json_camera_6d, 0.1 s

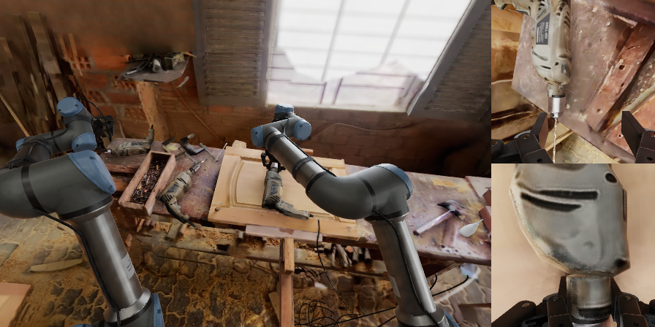R 127 46 1212, -10 88 46, -97 -20 16, 36. L -645 -91 1202, -9 35 93, 23 92 -32, 69. Camera 995, 3 -70 -71
{"right": {"position": [0.127, 0.046, 1.212], "rotation": [-0.231, 0.432, -0.872, -0.968, -0.196, 0.160], "gripper": 0.036}, "left": {"position": [-0.645, -0.091, 1.202], "rotation": [0.970, -0.182, 0.164, 0.227, 0.919, -0.323], "gripper": 0.069}}

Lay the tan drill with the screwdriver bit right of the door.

{"right": {"position": [0.127, 0.036, 1.200], "rotation": [-0.240, 0.509, -0.826, -0.967, -0.197, 0.159], "gripper": 0.000}, "left": {"position": [-0.645, -0.090, 1.203], "rotation": [0.969, -0.182, 0.164, 0.227, 0.918, -0.325], "gripper": 0.069}}
